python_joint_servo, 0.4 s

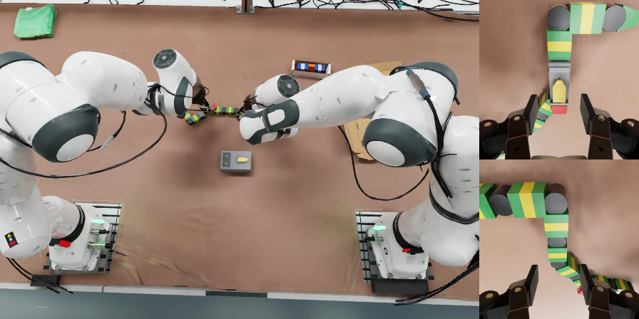R joints 55 34 0 -119 37 182 145, 441 -4 57, 28 36 -89, -78 62 0, 50. L joints -60 27 17 -126 -42 163 -131, 453 132 56, 13 -21 -97, 84 54 -1, 50. Camera -142 -15 1094, 35 1 -94, 2 -100 -1
right.servo_j([0.951, 0.596, 0.004, -2.085, 0.654, 3.176, 2.534])
right.gripper.move(0.050)
left.servo_j([-1.039, 0.478, 0.291, -2.206, -0.730, 2.854, -2.279])
left.gripper.move(0.050)

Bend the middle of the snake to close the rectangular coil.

right.servo_j([0.922, 0.624, 0.036, -2.076, 0.659, 3.204, 2.519])
left.servo_j([-1.022, 0.502, 0.267, -2.197, -0.766, 2.870, -2.247])
